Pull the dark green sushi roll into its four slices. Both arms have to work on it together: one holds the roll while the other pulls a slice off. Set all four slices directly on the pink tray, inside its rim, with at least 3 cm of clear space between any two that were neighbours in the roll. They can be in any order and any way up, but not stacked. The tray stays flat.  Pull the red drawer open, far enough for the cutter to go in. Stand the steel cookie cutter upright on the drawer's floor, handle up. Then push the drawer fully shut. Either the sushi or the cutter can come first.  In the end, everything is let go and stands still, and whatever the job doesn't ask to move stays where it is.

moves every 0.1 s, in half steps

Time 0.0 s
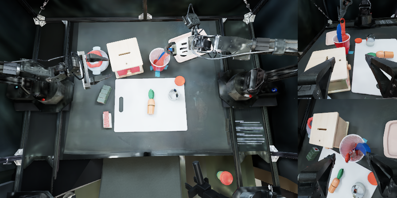C576 R525673352441572537580544541063 L463672327596519521520506402064

R508476495 L502504496492500503500
R517450489 L505506492482500505500
R521458459499502492500 L511508489469500510500
R521476429497502482500 L517504487461498511500
R515522397494502470490 L519504489457496517500
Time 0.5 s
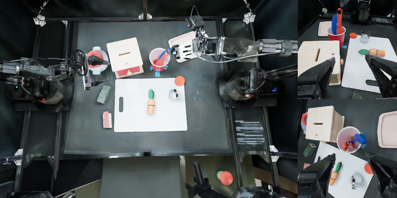C576 R531671344450579536585538536061 L464675324594530516521487403064

R512554385495504462490 L521506487457494519500
R510574382495504458489 L521510489458490525500
R511580380493504457494 L523512490458488527500
R510574390493506459492 L523512494460484529500
R509570396493506461495 L523510494462482529500
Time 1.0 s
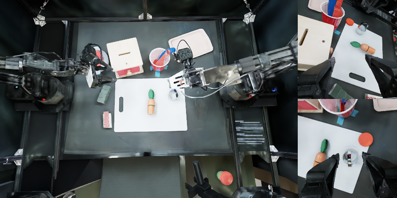C576 R535689319481593532595509530046 L468679321584553508534459415064

R506554416494504472495 L522510498468478532500
R503538432495504480500 L522510500473478534500
R499518462497504490500 L524510500479478535495
R495502480 L524510496479476535495
R495492492 L524510496483472535495
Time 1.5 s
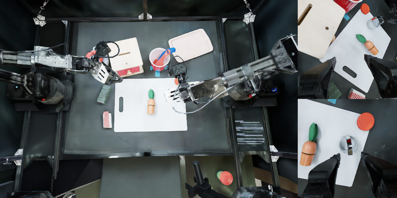C576 R537697309494595530596497528043 L471683321567574509560454434059

R494490494 L524508498485470535500
R494490496 L526508500492466533500
R494490496 L526508502496464532500
R496492498 L526506500502462530500
R498494498 L524506500504462528500
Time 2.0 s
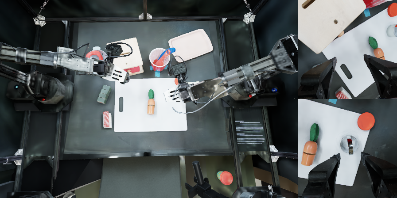C576 R536696309494595530596498527043 L476690322536591518589472463057

R498496498 L524506502510460525494
R500496498 L522506504512458525494
R498496500 L524502502519458521495
R498496500 L524502504521458520500
L522502502525460516500
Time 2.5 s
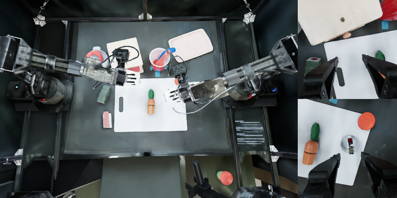C576 R536696308493595530596498528043 L480695323509593535600492495050

L522500504527460512500
L520496501529464508500
L518496501530466506500
L516492501526474502500
L514490501520480501500
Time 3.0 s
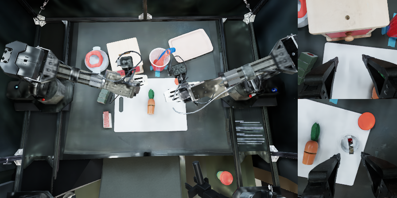C576 R536695308493595530596498528043 L483699325491586551598499520050

L510484501512490499500
L508480499506496496500
L508480499
L506480498
L506482496
L506480496
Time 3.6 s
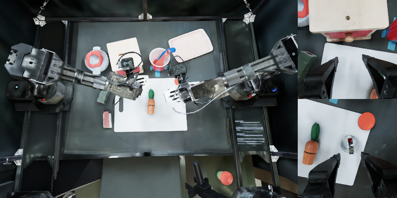C576 R536695308493595530596498528043 L483699325487583554597499525050

L506482498
L504486498
L502490500
L502492500
hold
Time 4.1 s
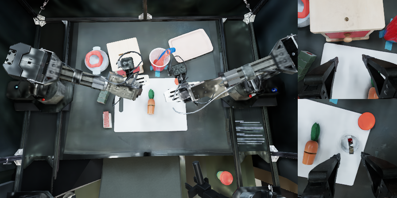C576 R536695308493595530596498528043 L484697325489583554597497525050

hold
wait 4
L495512516
L490524531
L482534549
L477542563
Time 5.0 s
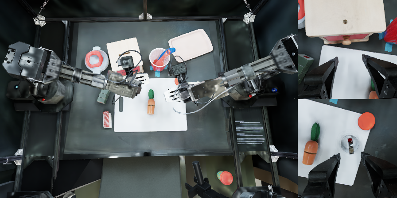C576 R536695308493595530596498528043 L484699327491583555597495523050

R500518504500494500500 L478540557500496504495
R501540512502490500500 L481538547500498504495
R505552516502490498495 L481536537500500504495
R507554519502492496495 L482540533
R505552520500496496491 L484532525
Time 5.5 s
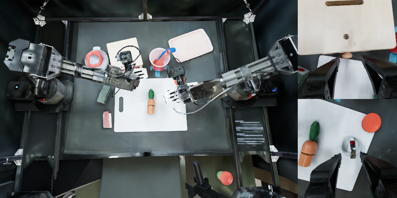C576 R535702309489595529594500533037 L482705336492584554597494524044

R502550522500500496493 L485524517502498506500
R505536516 L487518511502498506500
R507522513 L485518509500498506500
R509514509502500494467 L485518509500498506466
R509512509502500494467 L485516509500498506466
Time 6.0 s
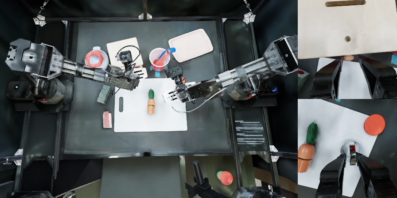C576 R534706310489595529594500534015 L482706337491583555597495524027

R509512509502502496481 L489512507500498504479
R507512509502502496489 L491510507500498504487
R507510509502500496489 L491510507500498504487
R508508507500502496489 L491510507500498504487
R508510507 L497510488
R508508505 L500510468
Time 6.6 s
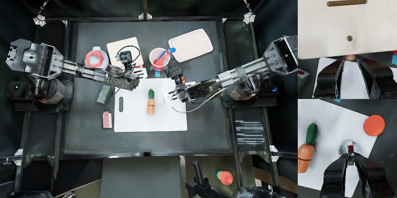C576 R534706311489595530594500534011 L482706336490583555597495524024

R508508505 L506510448
R506508504 L511508433
R508508505 L511508425
R508508505 L511510425
R508506505 L511508427
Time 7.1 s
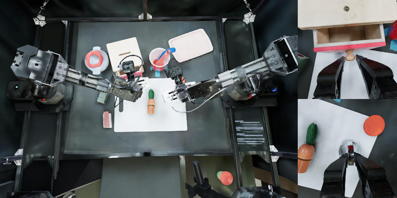C576 R534706311489595530594500534011 L485706326490583556597495524024

R508508505 L509508426
R506508504 L507508434
R508508505 L506508440
R508508505 L501508458
R508506505 L498508474
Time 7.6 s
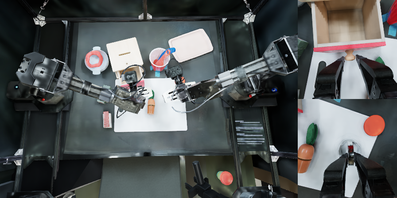C576 R534706311489595530594500534011 L487706315490582556597495524024

R508508505 L495508482
R506508504 L495508484
R508508505 L495508484496498504518
R508508505 L495508486498498504518
R504484506 L497506486498500502513
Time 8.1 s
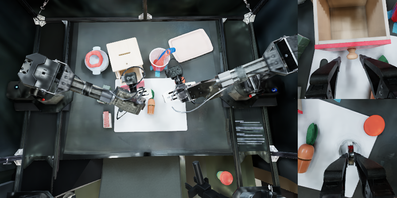C576 R535706311490595530594499534011 L486708313488583554597498525039

R501460508 L503498490
R475430514 L504498496
R443402518500506504490 L504498498
R414394526498508506490 L499478484502502500500
R399396533498508504490 L494458470502502504500
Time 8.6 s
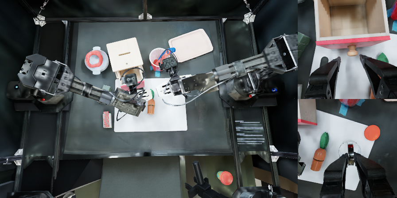C576 R528693314493595531595497532011 L486707312488583554597498525040

R387408538498508502490 L453460463506518502500
R381418540500508502490 L410472464506534500500
R375426543500508504490 L376486473508546501505
R373432543500508504490 L357500486508552501505
R377450541498508506490 L364506498506550500512
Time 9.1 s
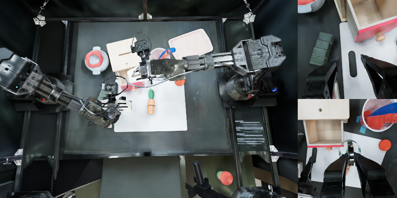C576 R500678325496595531597496526011 L465702303504580560600498497047

R385468540498508504490 L371508509506548500510
R410484532500506504490 L403508513504538498510
R430490523500504506490 L425510513502530498505
R459484513500502506490 L457508511502518500500
R480478505500500506490 L477508510502508502500
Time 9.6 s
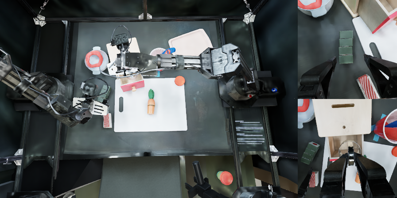C576 R484680330498595531597495522011 L448702302520580557596495474058

R494474502500500506490 L489508511
R496474502499500508490 L491508509
R496474502499500508490 L491506509504500504500
R496474500500500506490 L493506510504500504500
R498476500 L493506508
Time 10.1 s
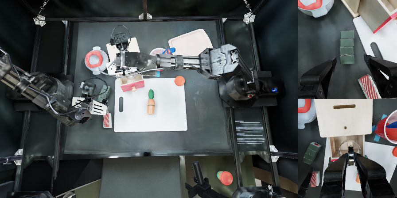C576 R483679330497595531598496522011 L448703303520580557596495473058

R500478500 L493504508
R500486500 L498502504
R500488500
R500492500
R500494500
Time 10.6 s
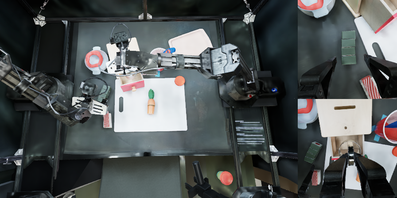C576 R483677330496595530598497522011 L447703303519579558596496473058

hold
hold
hold
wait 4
R504516504500496502490
R507532509498492502490
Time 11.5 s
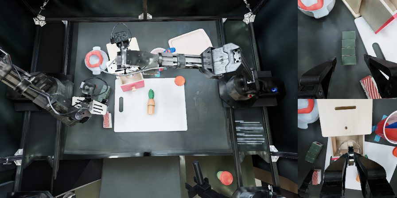C576 R483677331494595530597499523011 L447703304519579558596497473058

R507546511498494500490
R505554508
R504572502 L505520514
R504584498 L510540533
R504592502 L509550541
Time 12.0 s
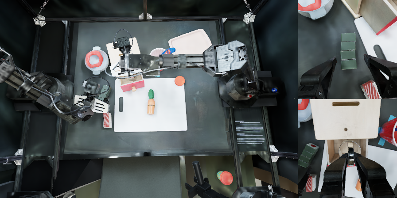C576 R484688332493595529597499526011 L448706306519579558596497472058

R502594504 L509550539
R504584506 L508546533500500500494
R506576504 L506540530500500500494
R508560503500502494490 L503526520
R508544503500502494490 L499512510
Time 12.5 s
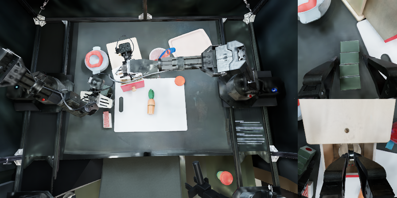C576 R483699332491595529597502526011 L450715313519579558596497472053

R508534505501502492514 L498504502500500498468
R510530503501502492514 L498502502500500498468
R508528503500502494512 L496502502500498500481
R506526500 L496502500500498500485
R506522500 L496502500500498500485
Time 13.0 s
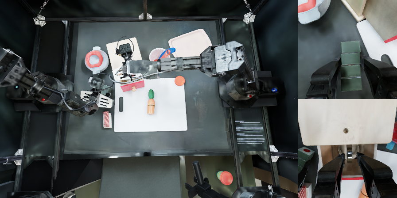C576 R483701332492595529597500525024 L451716313520579558596496472037

R506514502 L496502500500500500485
R504484500 L500476498
R502452498 L504450494
R507418492 L536426471500506500490
R513394485498500502500 L570416443498510498490
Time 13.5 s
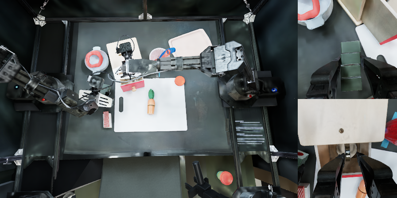C576 R486697333497596529597496524024 L452708312518579559596499472037

R536392467485514507500 L596414423498516496490
R558402452475528512500 L609414412498518496490
R578424443469536514500 L620422416498518496490
R592442440467538510500 L628428423498520496490
R598464447467538510500 L642440444498520496490
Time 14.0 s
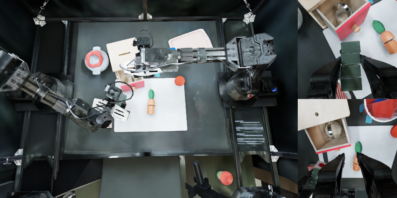C576 R500682322496599512600504499024 L475694296526579556591499459037

R601484455465538510500 L651450461498518494490
R603508467465540510509 L659466487498516494490
R604528477465540510509 L664476506498516494490
R604544481465540510511 L663490518498516494490
R605550483465540510507 L663498524497516492490
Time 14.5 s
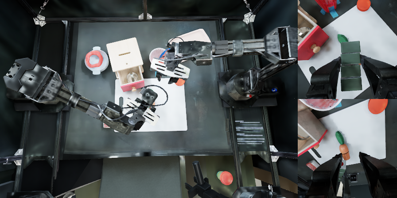C576 R523686316489599490594507467036 L507693294532579552585501447037

R605554485465542508509 L656514529497516492490
R605558485465542508506 L652524531497516492490
R597556485466540506509 L638532534499516490490
R589552486468536506506 L626532533499516490490
R571544489474528504506 L598520525497512490490
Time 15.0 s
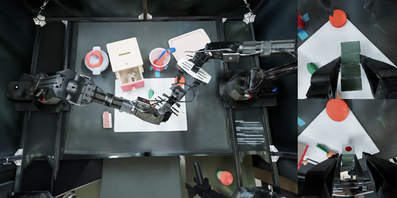C576 R543695314479594473581502442048 L532705300537580548579501438037

R555536490480522503500 L579508520497510490490
R533524490488512501500 L553484510499506490490
R515514491494504500500 L534470502499504490490
R505508492 L522458498499504490490
R502506494 L518458499499502490490
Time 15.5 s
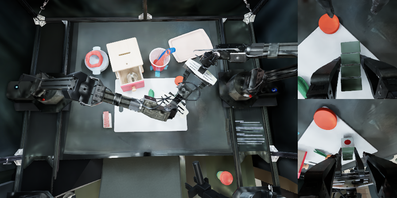C576 R549699313473591469575499434051 L540712303538580546577500436037

R502506494 L518458499499502490490
R502506494 L518458499499502490490
R502508494 L518458499499502490490
R500506496 L514462501501502492490
R502504496 L508472503
L504482502
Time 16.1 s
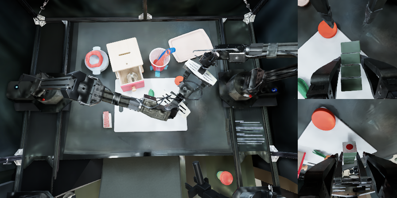C576 R550700312474591468575498434051 L542707303542579546576497435037

L502494502
hold
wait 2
R492518493 L500510500
R489538487 L500520500
R483554481 L498532500
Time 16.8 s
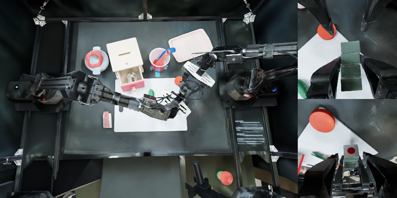C576 R549704311474591468575498434051 L543706302544578545575496435037

R484560477 L494544502
R485554479 L492552501
R487546481 L492558501
R487540485 L490554503502498506490
R489540485 L488546503501498508490
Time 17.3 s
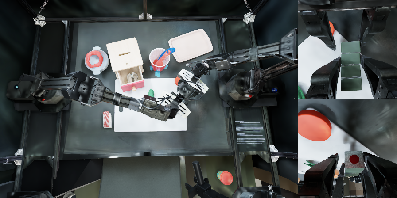C576 R545715307474591468575498434051 L544709302545577545575494435037

R495526492 L488538503502498506490
R498510494 L488536503502498506490
L490536501500498506490
L490534501500500506490
L490528501500500506490
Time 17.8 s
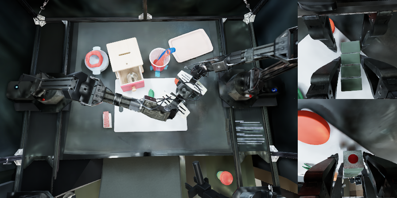C576 R545717306474591468575498434051 L543712303544578545576496435037

L494516502
L496510500
L498506500
hold
hold
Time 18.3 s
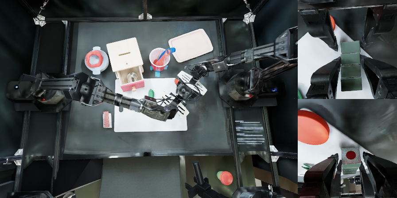C576 R545717306474591468575498434051 L542714303542578545576497435037

hold
hold
R500500500500500500468
R500500500500500500468
R500500500500500500481
R500500500500500500483
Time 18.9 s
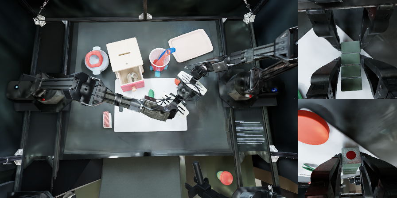C576 R545717306474591468575498434037 L542714303542578545576497435037

R500500500500500500483
R500500500500500500483
R513500515
R524498528
R535494541
R543490547500498500490 L498500494
R556482558500496500490 L500498494
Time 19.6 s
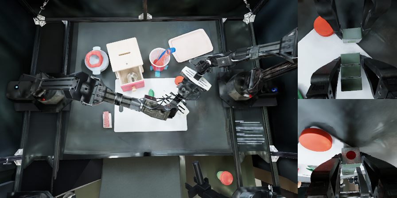C576 R551716312475591467576498435037 L543714304542579545576497435037

R571476569500494500490 L500498494
R586470588498492500490 L500500494
R595468601498492500490 L500498494
R584476618498492500490 L500500494
R567480629498492500490 L502498496
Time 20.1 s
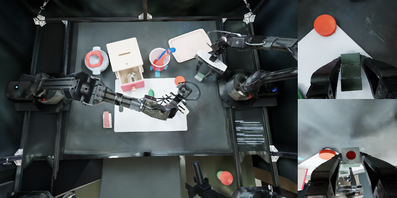C576 R569710333476590464580498441037 L542714304542579545576497435037

R540488641500492500490 L500500496500500500521
R523496650500492500490 L500498498500500500521
R513502653500490500490 L502496496500500500515
R509502657500490500490 L502496500
R509504651500490500490 L490496493
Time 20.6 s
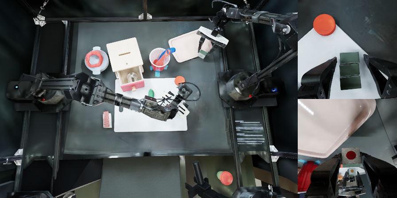C576 R573710361479590461584497446037 L543714303542579546576497435056

R510502647502490500490 L481496485
R507508623502492500490 L473498478
R507514601502494502490 L476492476
R505528565 L485488487
R505536540 L492486495
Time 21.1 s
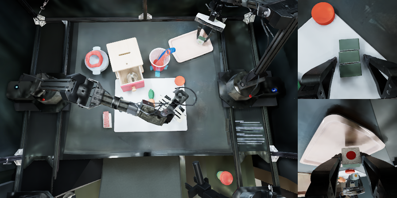C576 R575716384481589458587496451037 L538716298541579545576498435056

R504524524 L498484504
R503506518 L500484506
R501496516 L500484506
R501496516 L500484506
R501496514 L500488506
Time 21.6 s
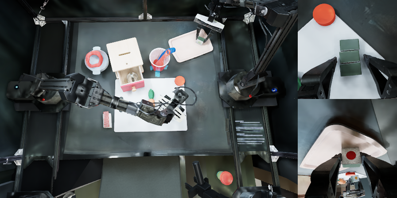C576 R575718385481589459587496451037 L538715299542579545576497435056

R503496514 L500496504
R503496510 L500498504
R503496508
R502498504
hold
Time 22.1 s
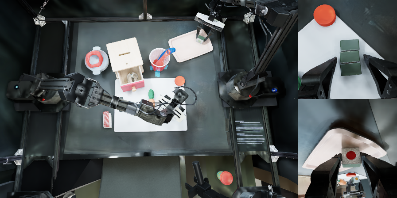C576 R575718387480590460587497451037 L538714299542579545576497435056

hold
hold
R498498500500500500521 L500500500500500498464
R498500500500500500521 L500500500500500498464
R498500500500500500516 L500500502500500500477
L500500500500502500484
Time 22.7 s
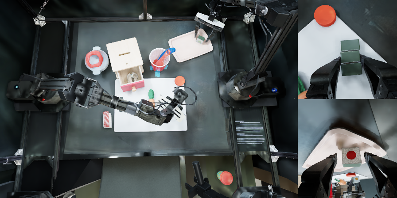C576 R575718387480590460587497451056 L538714299542578546576497435037

R500502500 L498502500500502500484
L500502500500500500484
R491480485
R482460469
R469442436502502500500
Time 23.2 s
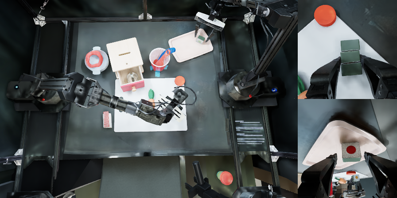C576 R574714384480590461587497450056 L538714299542578545576497435037

R458436409
R453462376500506500500
R450490356498510500500
R451508348500512500500
R453512346500512500500
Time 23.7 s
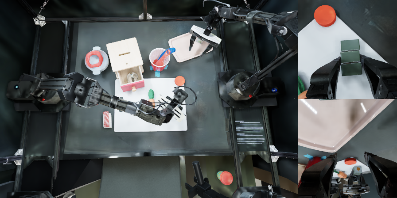C576 R563708358478590463584498445056 L538714299542578545576496435037

R453514344500512498500
R455516344498514498500
R457516345498512500496
R459518347498512500500
R462518357500512498500
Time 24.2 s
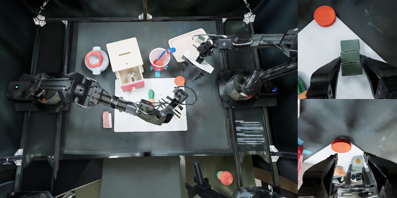C576 R551710325474591466578499437053 L538714299543578545576496435037

R465520367500510498500
R471526396500506498500
R476530422
R478538446498504496500
R479540454498504494500
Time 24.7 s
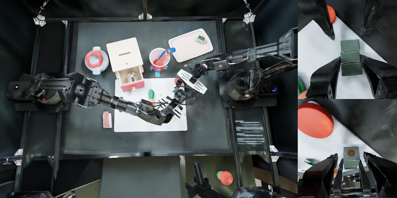C576 R543715306473591468576499435053 L538714299542578545576496435037

R486528473
R495516486
R500510496
R502508498
R502506498
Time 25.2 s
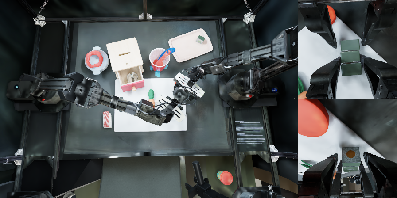C576 R541717303474591468576499434053 L538714299542578545576496435037

R502506498
R502506498
hold
hold
hold
hold
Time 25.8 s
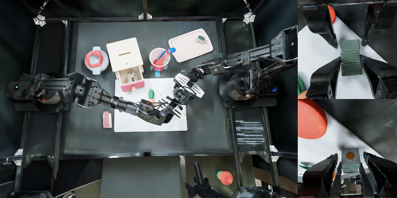C576 R542718303475591468575497434053 L538714299542578545576496435037

R502500500500500500466
R502500500500500500466
R500500500500500500479
R500500500500500500484
R502500500500500500484
R502500500500500500484
R513500513
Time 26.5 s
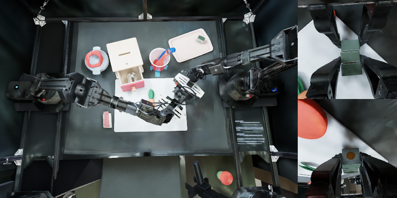C576 R541718303474591468575498434036 L538714299543578545576496435037

R522496528
R531490542
R535484549 L496502496
R538464559500496500490 L497502492
R539450569500492500490 L496502494
